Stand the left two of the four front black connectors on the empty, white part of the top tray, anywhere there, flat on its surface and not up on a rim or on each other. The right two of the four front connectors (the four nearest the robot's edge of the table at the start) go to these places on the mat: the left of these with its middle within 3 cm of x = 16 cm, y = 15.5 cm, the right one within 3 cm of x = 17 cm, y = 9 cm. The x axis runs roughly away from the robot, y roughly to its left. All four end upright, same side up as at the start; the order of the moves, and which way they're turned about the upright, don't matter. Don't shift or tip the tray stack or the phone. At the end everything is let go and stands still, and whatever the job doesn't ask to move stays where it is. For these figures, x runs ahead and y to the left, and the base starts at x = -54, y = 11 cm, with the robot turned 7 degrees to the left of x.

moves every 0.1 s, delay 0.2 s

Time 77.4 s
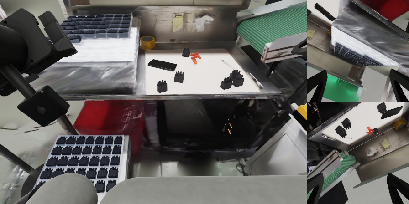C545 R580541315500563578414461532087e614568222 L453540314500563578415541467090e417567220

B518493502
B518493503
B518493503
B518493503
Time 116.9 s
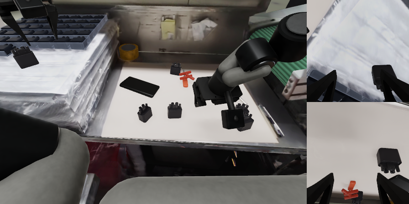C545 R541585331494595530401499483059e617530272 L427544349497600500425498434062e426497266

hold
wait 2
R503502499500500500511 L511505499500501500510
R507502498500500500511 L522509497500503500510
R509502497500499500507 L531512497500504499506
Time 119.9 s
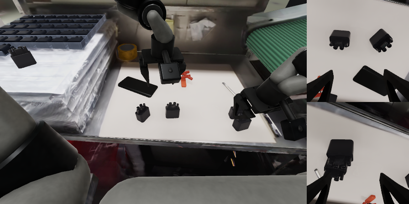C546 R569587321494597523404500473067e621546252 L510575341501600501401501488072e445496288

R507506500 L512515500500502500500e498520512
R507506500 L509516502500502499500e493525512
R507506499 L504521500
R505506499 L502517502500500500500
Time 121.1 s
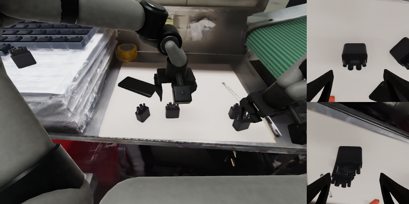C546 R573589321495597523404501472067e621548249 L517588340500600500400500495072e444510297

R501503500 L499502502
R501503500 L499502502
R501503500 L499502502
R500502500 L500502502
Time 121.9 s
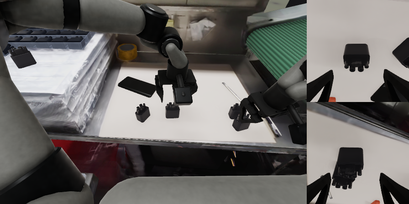C546 R573590321494597522404501473067e621549249 L517589340500600500400500495072e444513298

hold
R500506502 L501506501
R500511504 L501511502
R501517506 L502518501499501499500
R501519508 L504523500
R500519508 L502524499
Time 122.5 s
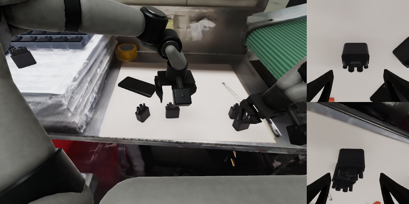C546 R574593322494597522404500473067e621549250 L517592341500600501400500495072e444514299

R500517507 L502521499
R500514505 L502516499
R500511504 L502514498
R499509504 L501511499
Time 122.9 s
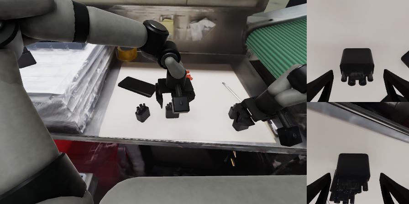C546 R574600325494597522404500473067e621548251 L518599341500600500400500495072e445517301

R500507503 L501510499
R500506502 L501509498
R500505502e503495504 L502507498
R499504502500501499470e503495504 L501505499500501500466
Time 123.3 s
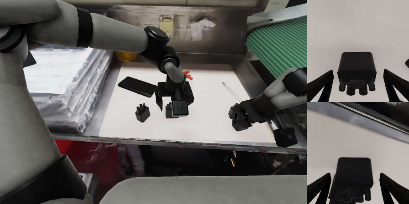C546 R574602326494597522404500473067e621548252 L518602341500600500400500495072e445519301

R497492506503500499470 L501504499500501500466
R499490508503500499480 L501503498500500500480
R500498502501500500489 L501503498499500500490
R499500500501500500489 L502502499499500499490
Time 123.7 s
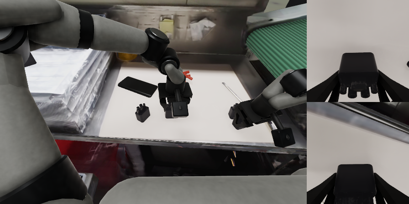C546 R574603326494598521404500474049e622547252 L518603342500600501400500495048e446519301

R499500500501499499489 L501503498499501500490
R499492499 L501492497
R497484496 L500479498
R494474493 L500462500
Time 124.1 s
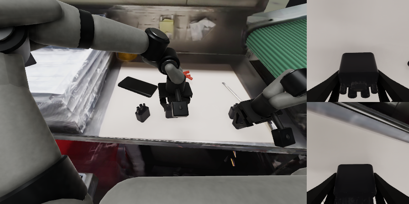C546 R574603326494598521403500474049e622547252 L518602341500600500400500496048e446518301

R493469491 L499450503
R490469490 L500447505
R489471490 L499451505
R494484493 L499471502e494496493
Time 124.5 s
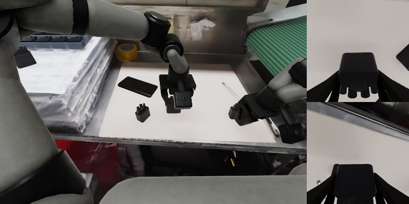C546 R571591322494598521403500475049e622547252 L518588340499600498400499496048e445513299

R499495498 L500487502e495502497
L499496502
L498499501
L498498502
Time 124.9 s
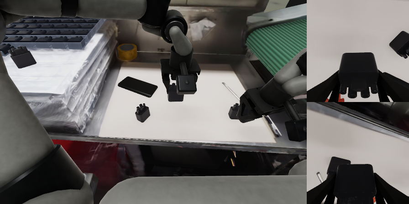C546 R570587321494598521403500474049e622546251 L519581340499600500400499497048e445510297

L498498501
L499498501
hold
hold
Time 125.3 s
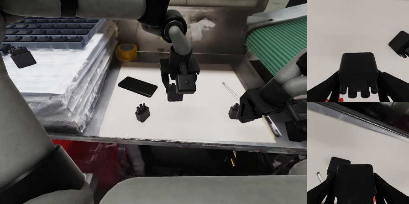C546 R570587321494598521403500474049e622546251 L518580341499600500400499497048e444510297

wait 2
R490502502 L489492501500497500490
R480503504500499500490 L477482503500495500490
R483502503 L481485503501496499490
R484501503500498500490 L482484503502496500490
R478502505500498500490 L477481502501495501490
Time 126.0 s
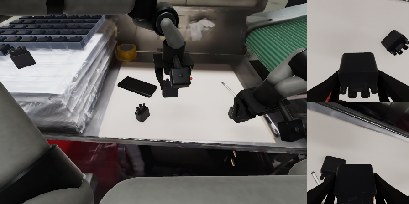C546 R565587319494598521404501471049e623541253 L512574340501600500401501489048e440509290

R474503505500496499490 L472475504501493500490
R484502503 L483483503501495500490
R484502503500498500490e494494513 L483484503501495500490
R477502505500498501490e492492517 L476483502500493501490
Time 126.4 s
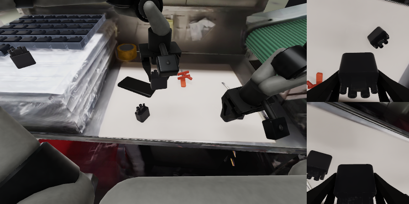C546 R558587320494598521405501468049e621535258 L503566341501600500402501481048e434508285

R471508503497497501490 L470478504501491500490e488487481
R482508501497498501490 L482484503502494500490e496484485
R483503504499498500490 L483484503502495500490
R478503506500498501490 L478483502502494500490
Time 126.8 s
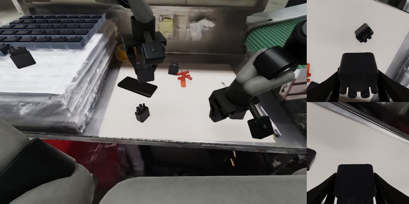C546 R549588321493598520407501463049e618530264 L492561342499600499404499471048e430506280

R472504506500496500490 L467482504501490501490
R483504503 L480488503501494500490e497488487
R483504504500498500490 L481489503501494500490e499485487
R476504505500497501490 L476486503502493500490
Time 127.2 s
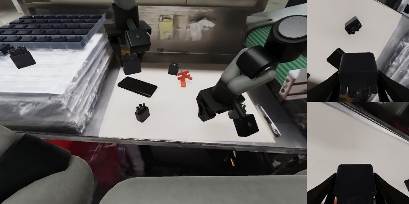C546 R541589322493598520408501460049e614525271 L483555343500600499408499461048e427505275

R471505506499496501490 L470483504502491500490
R483505504 L479490503501493500490
R483506504500498500490 L479494503501493501490e499489489
R477506505 L471492505502492501490e499487486
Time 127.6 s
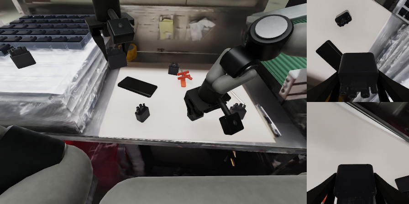C546 R533590324491598519410501456049e609520277 L473552343500600499412500453048e424502270

R472507506500497500490 L467487506503491501490
R482505503 L483490503503495500490
R485506502499498501490 L479494503502494501490
R482506504 L469496505501492501490e500492491
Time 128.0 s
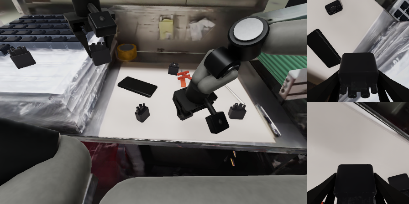C546 R525592326491598520412502453049e603518284 L462549344500600500418500443048e422500265

R478508505499498501490e480490515 L462495506501490501490e501490490
R485506503e485489510 L479492506503495501490
R490505504 L482491505503497501490
R489505506 L471496505502494501490e502494494
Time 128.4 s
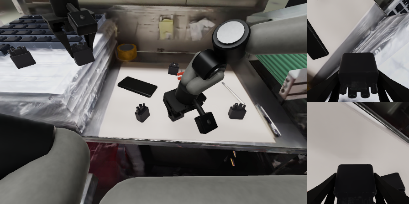C546 R519594326490598518413500451049e598516287 L451549346499600499424498435048e421499263

R487507506501499500490 L462498506501491501490e503492494
R491506504 L479495505502496501490
R491507503 L482495505503497501490
R489508504 L472500506502495501490e506492499
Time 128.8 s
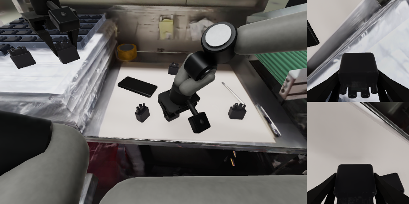C546 R515595328491598519413502451049e594514290 L439548347500600500430499428048e421498262

R491508503e490496506 L474502505501495501490e510487501
R493509502e491496505 L480503504501497502490
R495509504 L483501505503499502490
R496510504 L483508504
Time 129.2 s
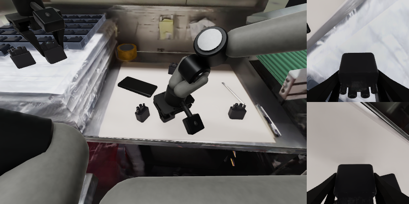C546 R513597329490597520413501451049e591514292 L430550348500600500434500425048e422497262

R498511503 L489513503e507495505
R499510503 L496514502e509492505
R498508503 L497511501
R498507503 L501506502
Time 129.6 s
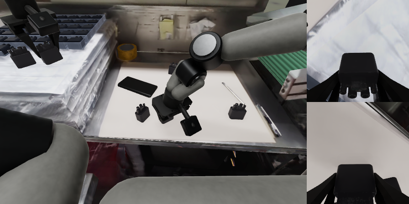C546 R512600329490598520413501450049e590514293 L425554349500600501436501423048e423496262

R498507503 L500507501
R499506502 L501507500
R499506502e496497502 L501506501e505497503
R499504502499501501515e496497501 L500504501500500500515e505496503
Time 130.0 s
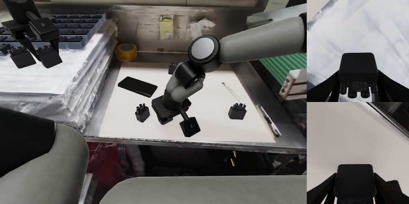C546 R512602329490598520413501450049e589515294 L425555350499600502435501424048e424495263

R499502503500501501514 L500503500499501501515
R498501501500500501512 L501501500500501501512
R498501501
R499501502
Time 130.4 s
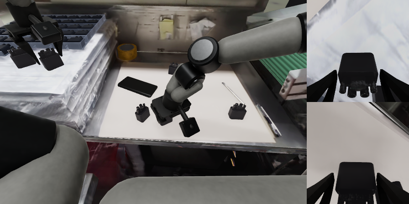C546 R512602330490598519413500451059e589515294 L425557349499600501435500424062e425495264

R499502502
hold
R501489497 L500487501
R503475495 L500473500
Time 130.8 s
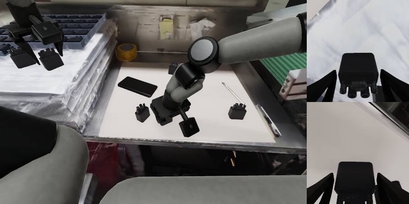C546 R511602330489598519413500451059e589514293 L425557350499600502435500424062e425494264

R505463494 L499463499
R505459493 L501458500
R504475496 L501473500e512489501
R502491499e504502496 L500491500e508493501
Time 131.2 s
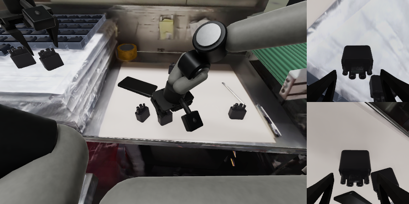C546 R512589328488597519413499452059e591509290 L425543350499600502435500424062e427492264

R502501498e503506500
R501502497
R501501498
R501501498
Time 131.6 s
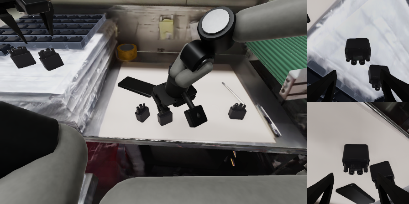C546 R513588328489597520413500451059e592508289 L425541350498600502435500424062e429490264

hold
hold
hold
hold
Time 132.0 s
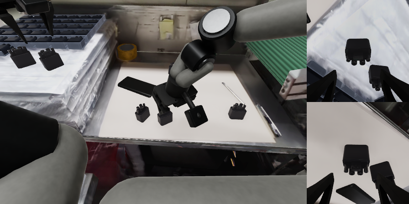C546 R513588327489597519413500451059e592508289 L425541350498600502435500424062e429490264

hold
hold
hold
hold
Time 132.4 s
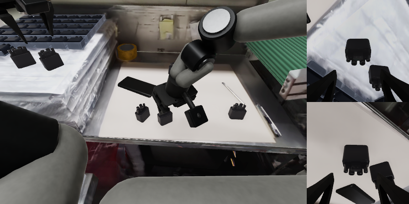C546 R513588327489597519413500451059e592508289 L425541350498600502435500424062e429490264

hold
hold
hold
hold
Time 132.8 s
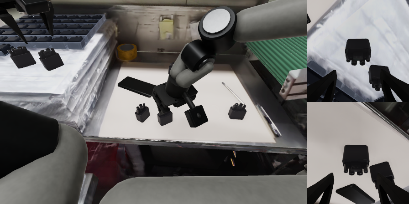C546 R513588327489597519413500451059e592508289 L425541350498600502435500424062e429490264

hold
hold
hold
hold
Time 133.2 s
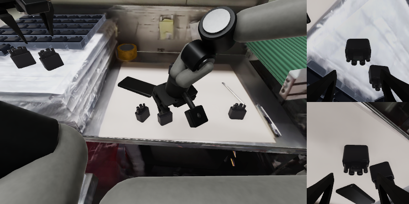C546 R513588327489597519413500451059e592508289 L425541350498600502435500424062e429490264

done
